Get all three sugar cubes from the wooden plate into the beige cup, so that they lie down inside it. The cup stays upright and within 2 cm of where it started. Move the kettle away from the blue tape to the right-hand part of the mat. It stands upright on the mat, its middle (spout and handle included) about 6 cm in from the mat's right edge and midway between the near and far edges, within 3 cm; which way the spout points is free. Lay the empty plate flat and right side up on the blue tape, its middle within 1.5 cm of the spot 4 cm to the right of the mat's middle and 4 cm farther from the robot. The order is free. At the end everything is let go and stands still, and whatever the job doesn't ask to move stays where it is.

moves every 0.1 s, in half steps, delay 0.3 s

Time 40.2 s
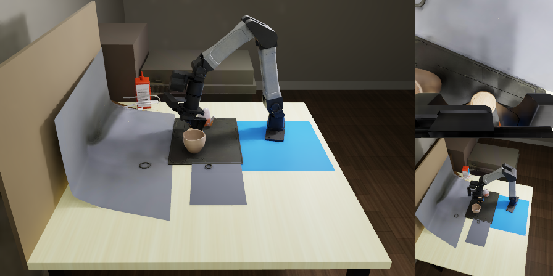C529 R488683594478597491462500593059

hold
hold
R502500501500500500516
R502500501500500500516
R502498501500500500510
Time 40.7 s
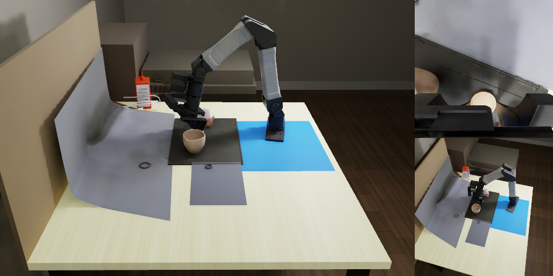C529 R489684595479597491462500593059

hold
R498480499498500508500
R498462499498500514500
R505424503498500522500
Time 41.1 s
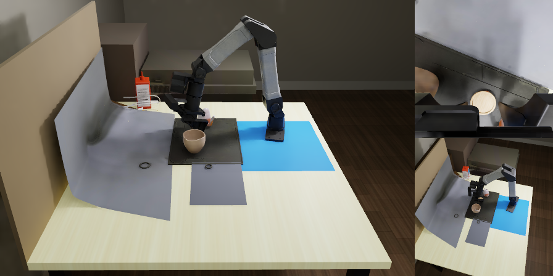C529 R489684595479597491462500593074

R509390506496500530500
R524378512497500526500
R535384517500500516500
R533408515499498510500
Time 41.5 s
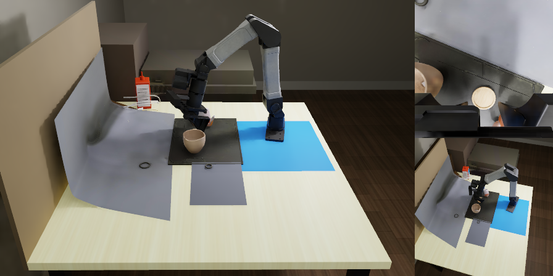C529 R491676595473596490462499593074

R512416511499498512500
R488434505500498516500
R481450501500498516500
R482464499498500514500
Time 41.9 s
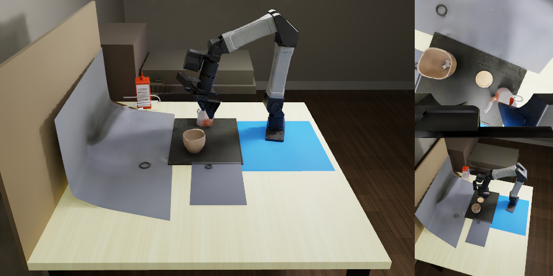C529 R500663598472596490463499593074

R482466499499500512500
R482468499499500512500
R482468497499500512500
R486472498499500512500
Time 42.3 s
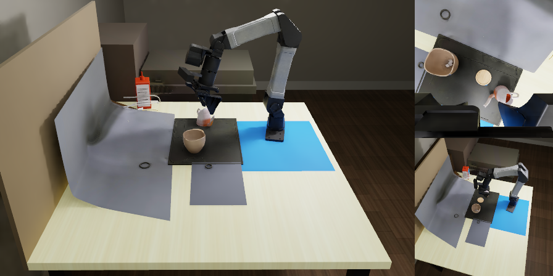C529 R500661598471595490462498593074

R490480499500500508500
R494492498
R498498499
hold
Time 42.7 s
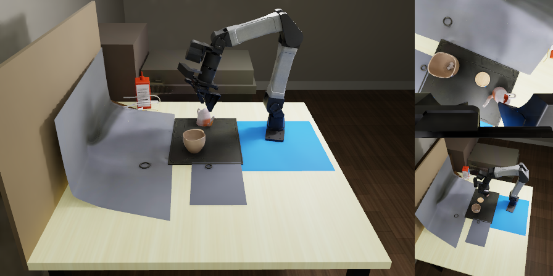C529 R498657598466593490462496593074

hold
hold
hold
hold
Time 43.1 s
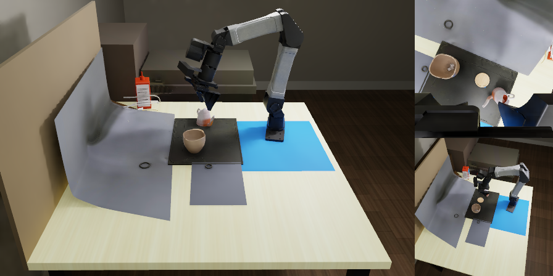C529 R498657598465593490462496593074

hold
hold
hold
hold
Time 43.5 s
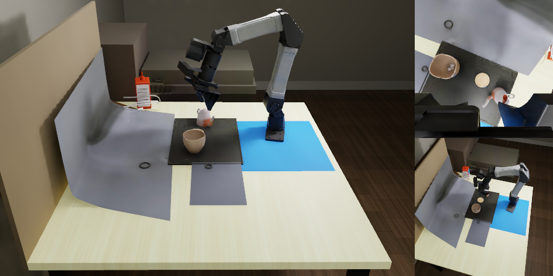C529 R498657598465593490462496593074

hold
hold
hold
hold
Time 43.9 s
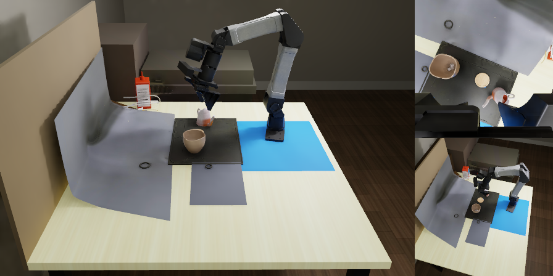C529 R498657598465593490462496593074

done
